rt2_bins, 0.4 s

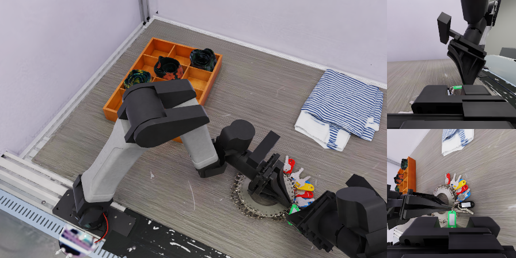R 158 -130 63, 53 41 -74, -12 -83 -55, 18. L 208 -111 37, -27 -96 -7, -96 27 3, 4. Camera -126 -3 719, 53 22 -82, 40 -92 1

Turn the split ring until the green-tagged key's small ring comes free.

0 128 126 123 134 124 127 255 128 128 126 158 117 127 255
